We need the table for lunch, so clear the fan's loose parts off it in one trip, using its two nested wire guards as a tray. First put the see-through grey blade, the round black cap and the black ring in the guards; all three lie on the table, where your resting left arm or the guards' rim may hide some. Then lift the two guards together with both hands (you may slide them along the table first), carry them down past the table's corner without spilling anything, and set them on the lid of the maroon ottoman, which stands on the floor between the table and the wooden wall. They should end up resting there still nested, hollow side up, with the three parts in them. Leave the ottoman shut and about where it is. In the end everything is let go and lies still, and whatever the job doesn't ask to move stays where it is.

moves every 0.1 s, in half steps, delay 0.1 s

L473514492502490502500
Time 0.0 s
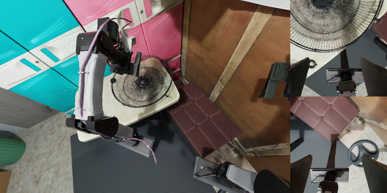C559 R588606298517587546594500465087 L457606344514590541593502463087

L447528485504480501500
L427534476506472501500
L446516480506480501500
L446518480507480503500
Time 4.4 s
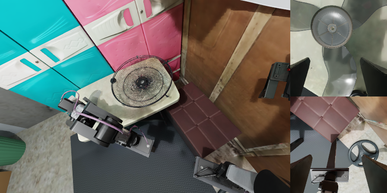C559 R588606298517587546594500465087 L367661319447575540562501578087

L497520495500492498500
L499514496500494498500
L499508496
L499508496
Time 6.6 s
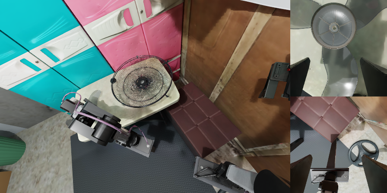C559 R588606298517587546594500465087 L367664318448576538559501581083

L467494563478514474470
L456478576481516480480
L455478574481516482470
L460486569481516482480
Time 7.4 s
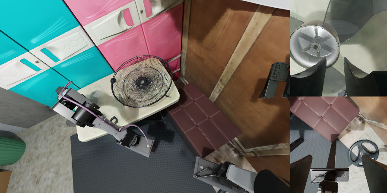C559 R588606298517587546594500465087 L362669331476594523566499575030

L488514517501506504500
L494514512498506502500
L498510509
L501512506
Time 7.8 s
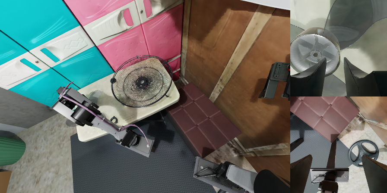C559 R588606298517587546594500465087 L360671333475594523567499575030

L501516506
L503520505
L507524503
L507520503498506498500
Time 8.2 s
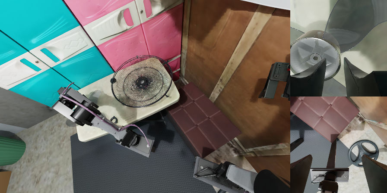C559 R588606298517587546594500465087 L360673333474594524567500575030

L507512505
L505508505
L505506505
L505506505
L505506505
L505506505
L503504503
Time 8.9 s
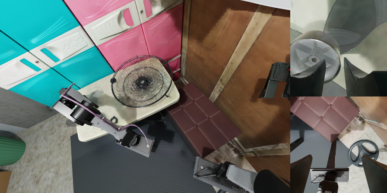C559 R588606298517587546594500465087 L360674333474594523567500574030

L503502503
L503502503
L503502503
L503502503
L503502503
L503502503
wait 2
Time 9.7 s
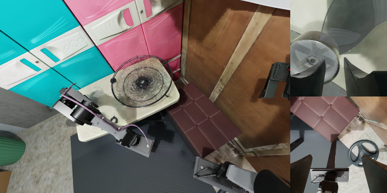C559 R588606298517587546594500465087 L360675333475594523568500573030

hold
hold
L500500502500500500470
L500500502500500500470
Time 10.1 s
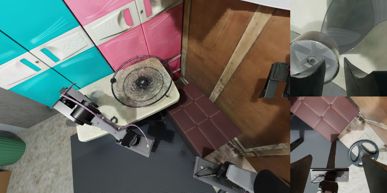C559 R588606298517587546594500465087 L360675334475594523569500573021

L500500500500500500487
L500500498500498500495
L500500498500498500494
L500500500500498500494
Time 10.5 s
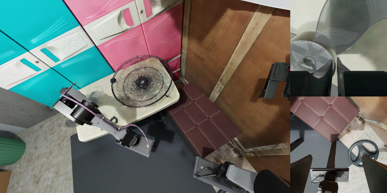C559 R588606298517587546594500465087 L360675334475594523569500573006

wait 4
L500476500
L500454500
L496410501
L485368507506500507494
L470330519512498516494
L462356523515498521494
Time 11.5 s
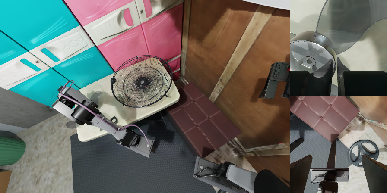C559 R588606298517587546594500465087 L365668331484597517569498572006

L468350520516498523494
L503356522512502516494
L526346531509504514494
L541372546512506518494
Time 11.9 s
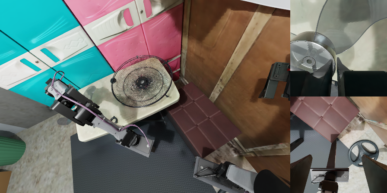C559 R588606298517587546594500465087 L365652333483597518570499572006

L552404550515504519494
L563434543512504516494
L546454522509498510494
L549468517506498509494
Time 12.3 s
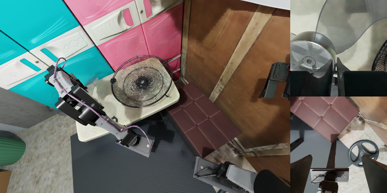C559 R588606298517587546594500465087 L374641342480595523575499567006

L553474519506498507494
L568472528506502509494
L548468522508500508494
L548466520509498510494
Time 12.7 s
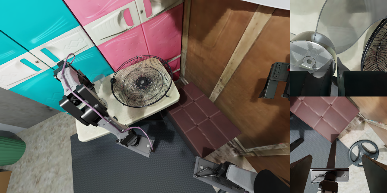C559 R588606298517587546594500465087 L385642346482596523577499564006

L552470521508498508494
L568472530506500509494
L548470522508500508494
L546472520508498508494
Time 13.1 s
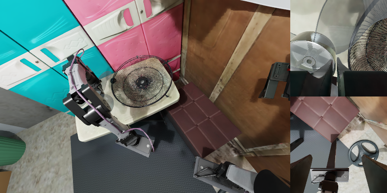C559 R588606298517587546594500465087 L396641351482596524580500560006

L550472521508498508494
L564472530508500508494
L548472522510498506494
L546472520510496506494
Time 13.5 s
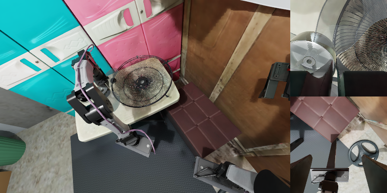C559 R588606298517587546594500465087 L406642357483596524582501557006

L550474521510498508494
L564474530510500508494
L546474522510498506494
L542474523509496504494
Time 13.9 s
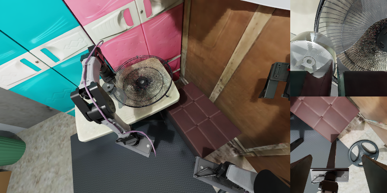C559 R588606298517587546594500465087 L417642361483595525584501554006

L546476529508498506494
L562476537508500506494
L544476533509500504494
L541474536509498504494
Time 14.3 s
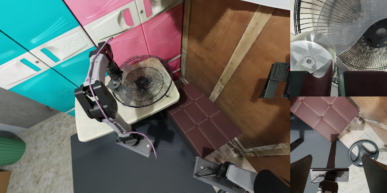C559 R588606298517587546594500465087 L427642364484595526586501550006

L544472541509498504494
L561474550510500506494
L543476537509498504494
L543476535509498504494
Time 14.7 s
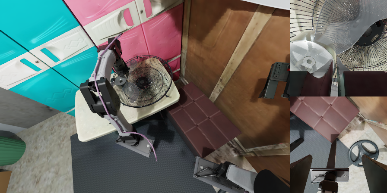C559 R588606298517587546594500465087 L437643370485595526588501547006

L546472539509498504494
L561474550511500504494
L546476539511500504494
L543478537511498502494
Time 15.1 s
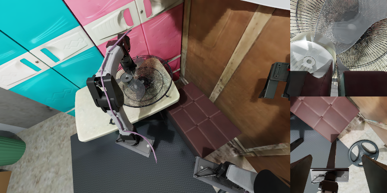C559 R588606298517587546594500465087 L448643375485595527590502544006

L546478541509498504494
L561478550511502504494
L545480537509500502494
L534500531509498502494
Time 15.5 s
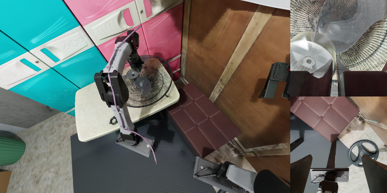C559 R588606298517587546594500465087 L458644380486595527591502541006

L523514530511496502494
L526524533511498502494
L518520516505498503494
L503526505
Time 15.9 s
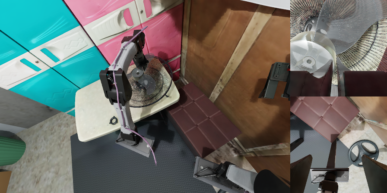C559 R588606298517587546594500465087 L464647384487594530592500539006

L493526504503494503494
L491524504503494503494
L490520500503496503494
L490514502503496503494
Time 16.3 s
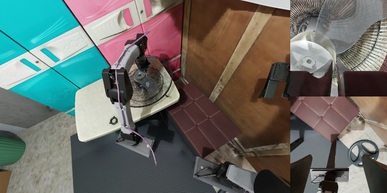C559 R588606298517587546594500465087 L465653384487595530592500540006

L490510502503496503494
L490508502505496503494
L491508504505496503494
L490508500503496503494
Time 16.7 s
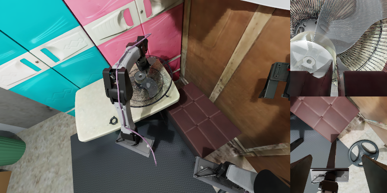C559 R588606298517587546594500465087 L465657384487595530592500540006

L491498504505496503494
L491494504505496503494
L491492504505496503494
L491490504505496503494
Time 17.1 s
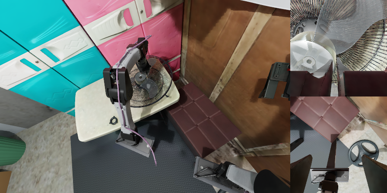C559 R588606298517587546594500465087 L465659384487595529592500540006

L491490504505496503494
L491490504505496503494
L491490504505496503494
L491490504505496503494
L491488504505496503494
L493488504
L495488503
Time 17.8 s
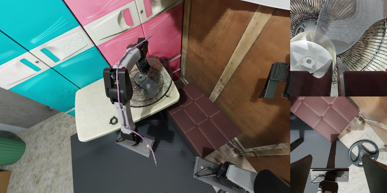C559 R588606298517587546594500465087 L465659384486594530591501541006

L495488503
L497488503
L497490503
L497490503
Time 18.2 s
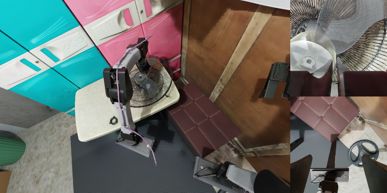C559 R588606298517587546594500465087 L464659384485594530591501541006

L497490503
L497490503
L497490503
L498490502
L498490502
L498490500
L498490500
L498490502
L498490500
L498490500
L496504499
L495518497
L494516493
L492512494
L493506497
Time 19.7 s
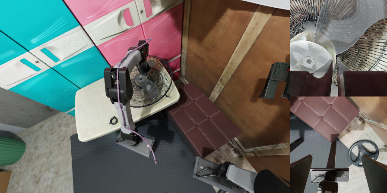C559 R588606298517587546594500465087 L464663384485594530591502541006

L495504497
L495504497
L496502499
hold
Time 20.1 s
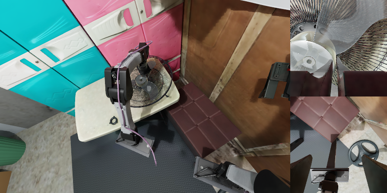C559 R588606298517587546594500465087 L464666384485594530591501541006

L498502498
L498508498
L498508498
L497508497498502500524
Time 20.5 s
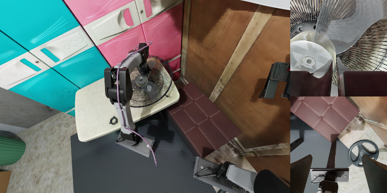C559 R588606298517587545594500465087 L464666384485594531591501541006

L495508497498502500524
L497506497498502500519
L497506495
L497506495
